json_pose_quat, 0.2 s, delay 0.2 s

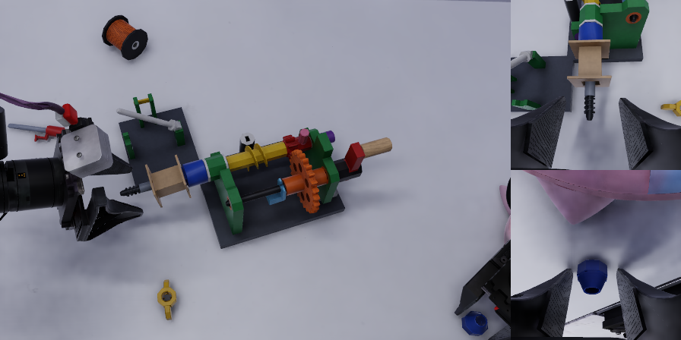R 145 -328 15, -2 2 -100, -77 -64 0, 46. L 297 140 100, 30 -88 -37, -95 -31 -4, 58. Camera 3 12 706, 47 -5 -88, -1 -100 5
{"right": {"position": [0.145, -0.328, 0.015], "rotation": [0.005, -0.905, 0.425, 0.013], "gripper": 0.046}, "left": {"position": [0.297, 0.140, 0.100], "rotation": [0.316, 0.661, -0.497, 0.465], "gripper": 0.058}}

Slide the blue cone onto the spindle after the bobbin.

{"right": {"position": [0.147, -0.326, 0.014], "rotation": [0.009, -0.900, 0.435, 0.013]}, "left": {"rotation": [0.316, 0.661, -0.496, 0.466]}}
